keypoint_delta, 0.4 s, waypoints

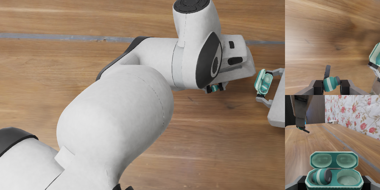R 322 895 385, -81 45 38, 42 0 91, 61. L 178 845 360, 31 93 -22, 95 -29 9, 22. Camera 1008, 0 93 37, 100 0 0

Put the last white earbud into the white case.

R501501500502500505496499494 L518460539520481476535475452
